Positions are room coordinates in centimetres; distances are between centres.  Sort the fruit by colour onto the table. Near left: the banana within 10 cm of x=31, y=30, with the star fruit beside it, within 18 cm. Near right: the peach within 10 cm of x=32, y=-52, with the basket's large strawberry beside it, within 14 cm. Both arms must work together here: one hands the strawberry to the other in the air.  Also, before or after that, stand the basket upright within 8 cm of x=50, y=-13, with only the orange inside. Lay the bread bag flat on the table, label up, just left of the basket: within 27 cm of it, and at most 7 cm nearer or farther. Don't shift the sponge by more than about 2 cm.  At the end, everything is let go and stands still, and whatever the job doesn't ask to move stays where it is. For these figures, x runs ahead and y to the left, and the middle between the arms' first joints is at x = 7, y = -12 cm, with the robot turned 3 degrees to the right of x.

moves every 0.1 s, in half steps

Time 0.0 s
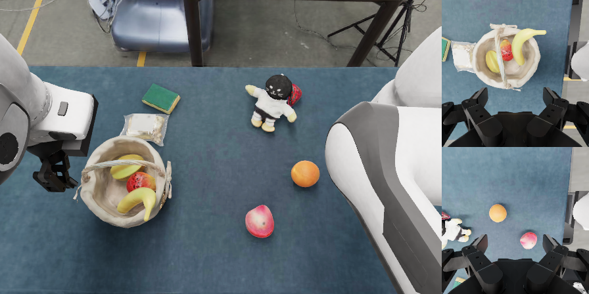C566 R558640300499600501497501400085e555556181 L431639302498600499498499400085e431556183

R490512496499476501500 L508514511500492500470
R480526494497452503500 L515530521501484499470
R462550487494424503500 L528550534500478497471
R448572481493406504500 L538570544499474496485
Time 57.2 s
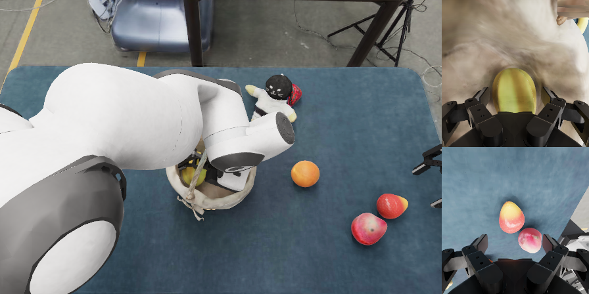C566 R621688302458587474509475404084e573560258 L479704319439579500422439513080e453566268

hold
hold
R497502497
R497504497
R497504497
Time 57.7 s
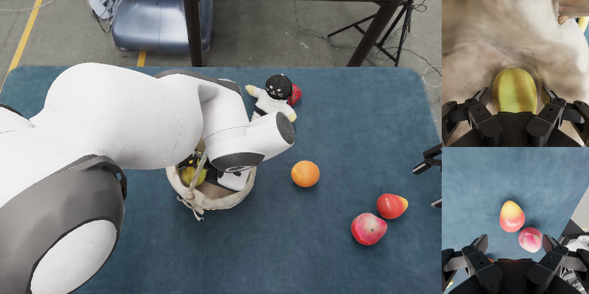C566 R621687302458587474509476403084e573560258 L479704319439579500421439513080e453566268

R497504497 L500498500500500500460
R497504497 L500498500500500500460
L500498500500500500460
L499498499500500500460
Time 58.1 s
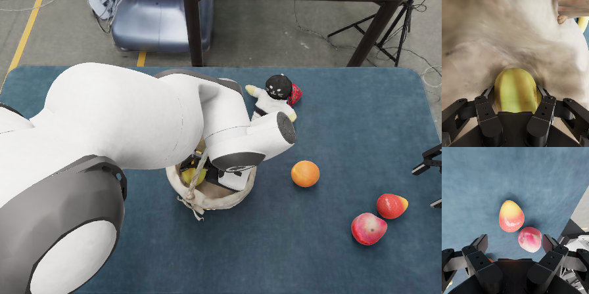C566 R621687302457587474509475403084e573560258 L479704319439579500421439513061e453566268

L496500499500500500460
L496500499500500500460
L496500499500500500460
hold
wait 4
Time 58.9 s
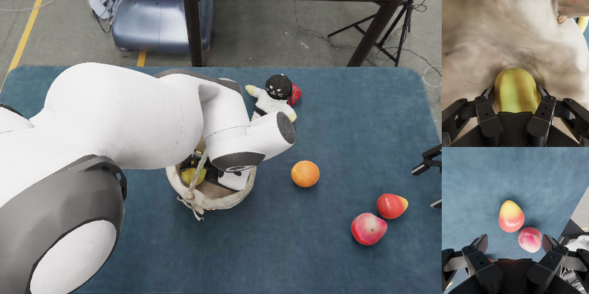C566 R621688302458587474509476403084e573560258 L479704319439579500421439513061e453566268

hold
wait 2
L506494497510484496490
L514486494521468493490
L520482492527458490490
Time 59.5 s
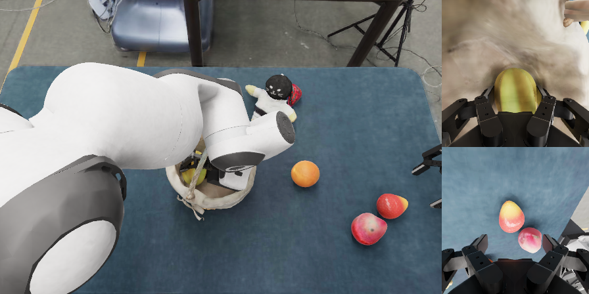C566 R621688302458587474509476403084e573560258 L479704319439579500421439507061e453566268

L524476487530454490490
L527476485530454490490
L528476480530452490490
L530478479531452492490
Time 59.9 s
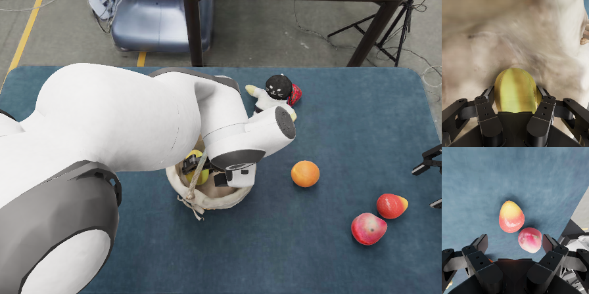C566 R621688302458587474509476403084e573560258 L481702319442582499420443482061e452565266

L530480479530452493490
L530480479530454493490
L530480479530454493490
L530480479531452495490
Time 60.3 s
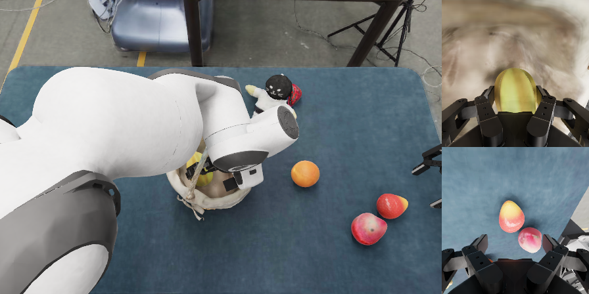C566 R621688302458587474509476403084e573560258 L484700318444583499426450454061e453563264

L528478478531452495490
L531478478531452495490
L531476478530454493490
L531472478530454493490
